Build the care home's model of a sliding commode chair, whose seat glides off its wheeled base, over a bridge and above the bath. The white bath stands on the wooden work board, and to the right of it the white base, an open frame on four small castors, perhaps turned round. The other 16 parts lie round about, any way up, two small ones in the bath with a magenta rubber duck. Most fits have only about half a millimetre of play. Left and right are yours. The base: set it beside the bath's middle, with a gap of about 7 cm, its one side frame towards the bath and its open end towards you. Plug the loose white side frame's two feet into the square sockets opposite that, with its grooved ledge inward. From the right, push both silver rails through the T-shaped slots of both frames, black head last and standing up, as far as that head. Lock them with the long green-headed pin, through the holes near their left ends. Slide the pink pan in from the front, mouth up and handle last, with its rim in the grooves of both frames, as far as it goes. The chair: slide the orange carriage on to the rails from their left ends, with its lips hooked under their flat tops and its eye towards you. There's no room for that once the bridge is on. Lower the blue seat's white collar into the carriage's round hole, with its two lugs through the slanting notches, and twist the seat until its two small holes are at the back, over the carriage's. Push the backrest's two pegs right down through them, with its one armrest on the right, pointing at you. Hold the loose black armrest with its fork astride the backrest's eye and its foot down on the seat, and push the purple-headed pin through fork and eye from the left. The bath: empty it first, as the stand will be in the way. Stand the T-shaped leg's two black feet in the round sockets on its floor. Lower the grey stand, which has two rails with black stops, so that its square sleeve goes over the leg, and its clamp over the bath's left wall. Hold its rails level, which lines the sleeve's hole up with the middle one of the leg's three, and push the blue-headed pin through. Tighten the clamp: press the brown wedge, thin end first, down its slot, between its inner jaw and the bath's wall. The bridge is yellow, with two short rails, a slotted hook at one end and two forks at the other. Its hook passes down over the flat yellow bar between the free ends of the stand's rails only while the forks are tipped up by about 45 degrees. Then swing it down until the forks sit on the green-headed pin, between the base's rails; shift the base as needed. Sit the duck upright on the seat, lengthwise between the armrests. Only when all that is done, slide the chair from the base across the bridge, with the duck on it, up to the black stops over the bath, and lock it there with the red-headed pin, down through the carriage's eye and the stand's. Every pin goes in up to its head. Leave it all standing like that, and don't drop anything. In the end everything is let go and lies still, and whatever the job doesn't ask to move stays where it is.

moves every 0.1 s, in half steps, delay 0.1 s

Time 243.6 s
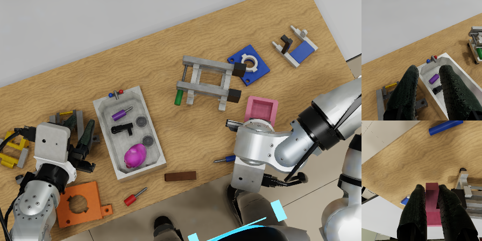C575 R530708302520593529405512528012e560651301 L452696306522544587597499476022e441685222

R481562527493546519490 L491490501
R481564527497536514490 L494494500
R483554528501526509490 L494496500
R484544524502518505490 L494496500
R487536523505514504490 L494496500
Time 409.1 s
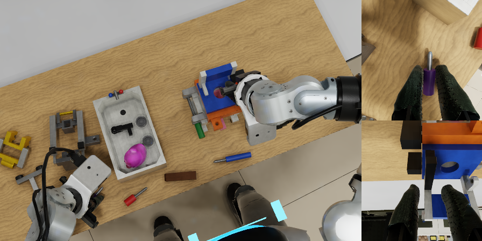C575 R521700324486586549405502470024e573653297 L452733276518596521577499437012e440672226

L496500500
hold
hold
hold
hold
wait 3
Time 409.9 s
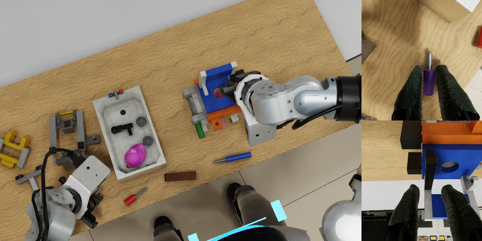C575 R521700324486586549405502470024e573653297 L452733275517596521578500437012e440672226

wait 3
L500504500
L500508500
L500508500
L502508501500498500490
L502510501
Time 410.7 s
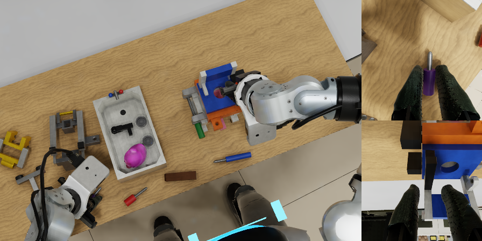C575 R521700324486586549405502470024e573653297 L451733276517596521578500437012e440672226

L504512500
L504508500
L506504500
L507504498
L507504498
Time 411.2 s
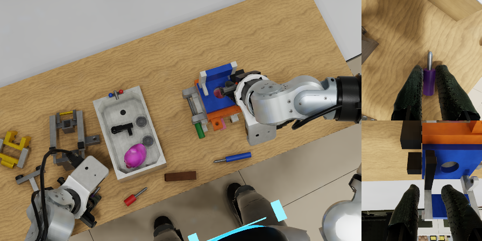C575 R521700324486586549405502470024e573653297 L450735276516596522579501438012e440673226

L507504498
L507504498
L507504498
L507504498
L507504498
L507504498
L505504498
L505502498
L505502498
L505504498499500497522
L505504498499500497522
L503504499500500500517
L498504499
L496504499
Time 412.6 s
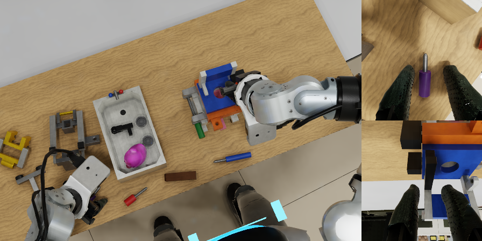C575 R521700324486586549405502470024e573653297 L452734276518596521578499438031e440673226

L496504499
L496504499
L496504499
L496504499
L494492500
L490482498
L490472498
L487464501
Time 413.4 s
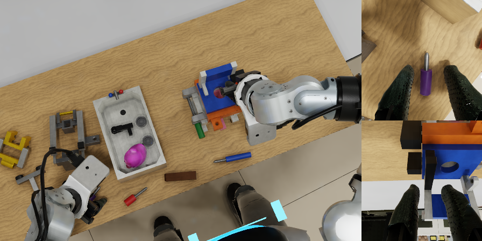C575 R521700324486586549405502470024e573653297 L451733276517596521579499439032e440672226

L496456509500502506500
L504450517499506508500
L516448525490514515500
L523450535481520521500
L526458544475524525500
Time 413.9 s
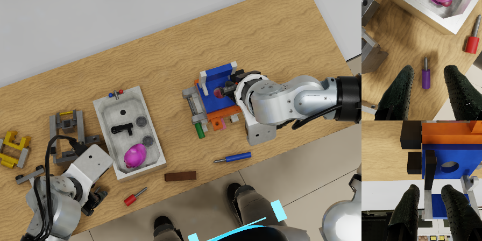C575 R521700324486586549405502470024e573653297 L454724280515597517574500432032e440670232

L519464546475520527500
L503478531482510519500
L504484540485514516500
L507484554488520515500
L512482558493522512500
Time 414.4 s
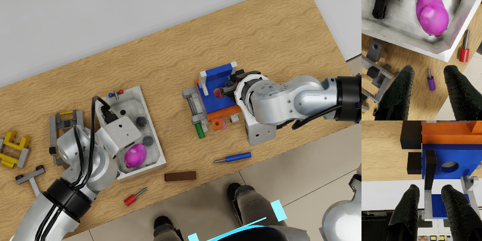C575 R521700324486586549405502470024e573653297 L461717289503600499560498420032e446665251

L500490560495520513500
L500494566498524512500e549480549
L498494561500522511500e546480542
L490504548502520507500
L488512541503520508500
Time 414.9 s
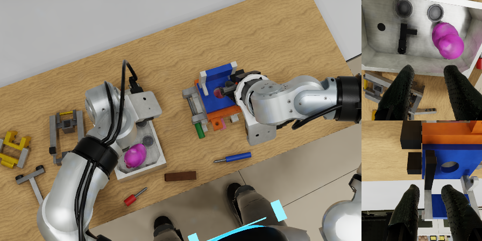C575 R521700324486586549405502470024e573653297 L464717301495600494542496409032e456662264

L492510542503522508500
L489506534505516508500
L486506525504508506500
L487506516505504504500
L488506515e510494506
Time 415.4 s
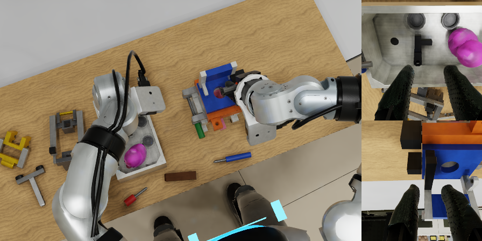C575 R521700324486586549405502470024e573653297 L464722307492600495530497405032e460665268

L490506513e510492506
L491506512
L490506513503500503500
L489502511
L491496507
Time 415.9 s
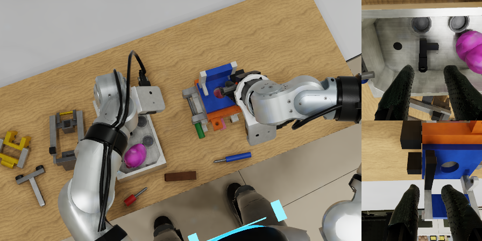C575 R521700324486586549405502470024e573653297 L464725309492600495528498404032e462665269

L491492507
L492492505
L492492505
L492492505
L492492505
L492492505
L492492505
L492492505
L490492505
L490492505
L492492505
L492492505
L488506504
L486518503
L485518505
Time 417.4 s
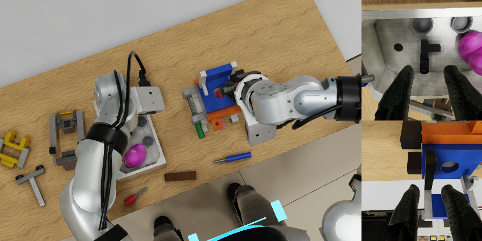C575 R521700324486586549405502470024e573653297 L464727309492600495528498404032e462666269

L487512506
L489510506
L492512505
L492510505
L492506503
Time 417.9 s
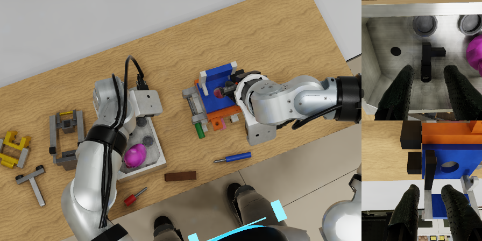C575 R521700324486586549405502470024e573653297 L463731309492600495528498404032e462669269

L492504503
L492504503
L492506503
L492506505
L492504503
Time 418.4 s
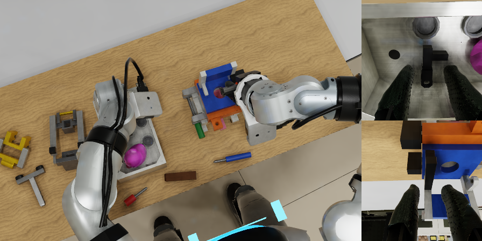C575 R521700324486586549405502470024e573653297 L462733309492600496529498404032e462671270

L493502502
L494502500
L494502500
L494502500
L494502500
L494502500
L494502500
L494502500
L496502500
L496502500
L496502499
L496502499
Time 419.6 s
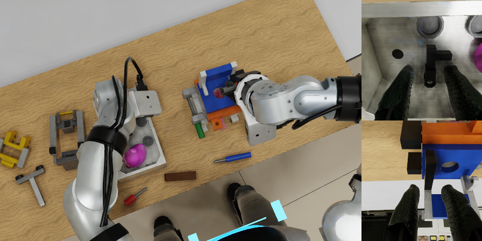C575 R521700324486586549405502470024e573653297 L462733310491600497528499404032e462671270

L496502499
L494502498
L493504495
L494502498
L496502499
L496502499
L496502499
L496502499
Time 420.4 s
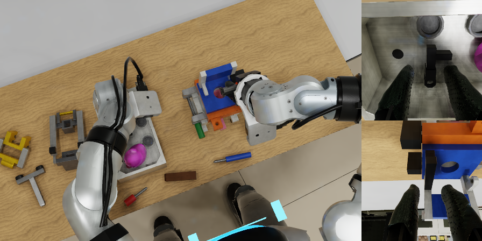C575 R521700324486586549405502470024e573653297 L462733310491600497528500404032e462671270

L496502499
L496502499
L496502499
L496502499
L496502499
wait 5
L499502497500498500467
L499502497500498500467
L502502494498498499481
L502502494496498499489
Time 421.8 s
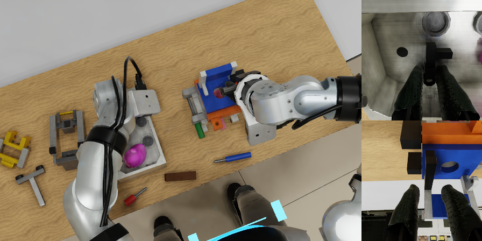C575 R521700324486586549405502470024e573653297 L461733311489599499528502404012e462671270

L502502494496498499489
L502502494496500499489
L502502494
L502502494
L502502494
L502502494
L502502494
L502502494
L502500494
L502502494
L502502494
L502500494
L502500494
L502502494
L502500494
L501500496
R498494482497498501508 L510482491
R497488464497498503508 L520462488500502496490
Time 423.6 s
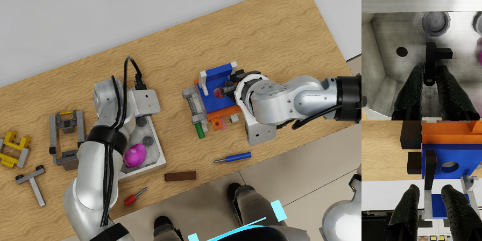C575 R521700323486586549405502470026e573653297 L461733310489599498529501404012e462670269

R492482443485494511500 L529452492507514488490
R489482434476490518500 L532446500514526480490
R485480430472488523500 L538446502520536476490
R477482422471484525500 L550446504523540475490
R471480426470484527500 L554444506525540475490
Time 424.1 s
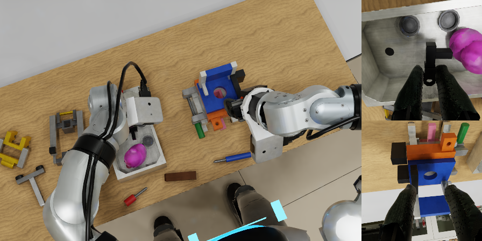C575 R519696312475589537407488466032e577651294 L465726306499600501516501401012e456665264

R469480430469484529500 L556444505525540473490
R468480440469484529500 L556442505527540474490
R466480448470484527500 L558440505529540475490
R466482461470484527500 L560436506533538476490
R465482474469486529500 L560436506533538476490
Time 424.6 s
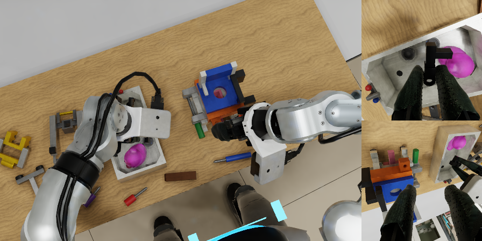C575 R512691299453587514417461461032e580651292 L474718305518597513491515402012e450662257

R466486487473488526500 L559438504535538477490
R468488494475490525500 L561438504535538477490
R479494498483494515500 L557438503537536478490
R490496498491498507500 L557440503536536480490
L553444501537536482490
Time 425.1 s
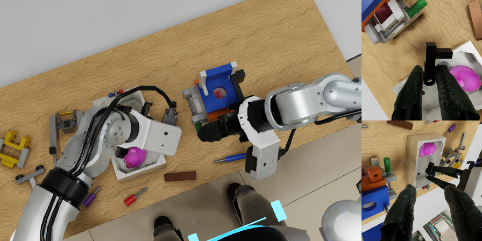C575 R506689297439579497427442462032e580653293 L484708304538589525471537412012e446661252

L551446501539536483490
L548446499539536483490
L543450500536534486490
L534458500528524489490
L527462502527522491490
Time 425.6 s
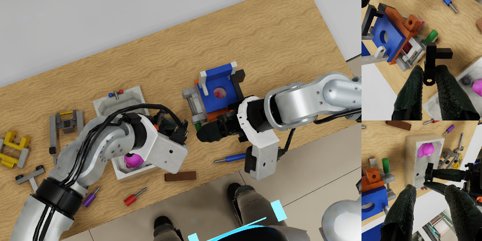C575 R505689296438579496428442463032e580653293 L492702303553578532457558431012e445662249

L525464501527522491490
L525464501527522491490
L517468505520514493490
L515468506523516492490
L516468504527520491490
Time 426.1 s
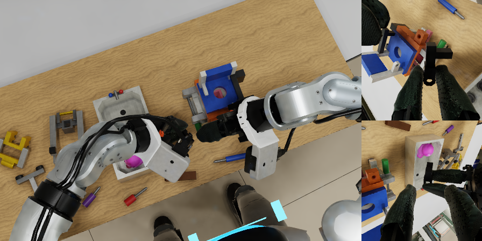C575 R505689296438579496428441463032e580653293 L496699302560572534450567445012e444663248

L518468503528522494490
L516468504532526495490
L513468505534530494490
L512472502526522493490
L509474504517512496490
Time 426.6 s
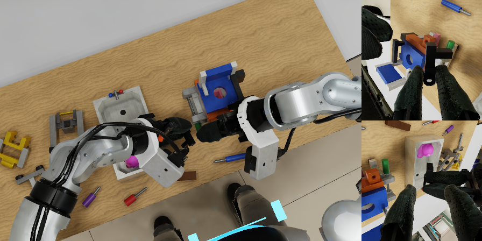C575 R505689296438579496428441463032e580653293 L498697302568565534444576466012e444665248

L509476504510504495490
L507476505508502495490
L509476504507502494490
L507476503507502494490
L507476505507500494490
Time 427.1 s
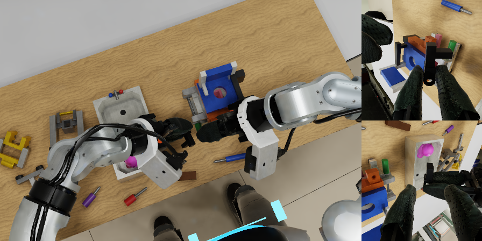C575 R505689296438579496428441463032e580653293 L498697302569564534443577470012e444666249

L507476503507500494490
L507476503507500494490
L507476503506502496490
L509478504506502496490
L509478504506502496490
L509476504507502494490
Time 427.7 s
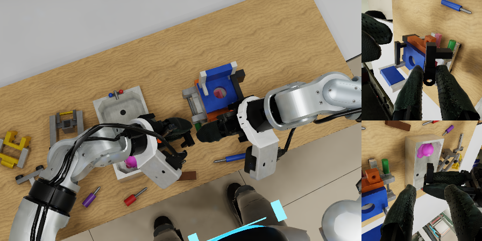C575 R505689296438579496428441463032e580653293 L498697302569564534443577470012e444666248

L509476504507500494490
L513464505510500491490
L519452505513502490490
L517454505512502492490
L514460503510502491490
L510470502509502493490
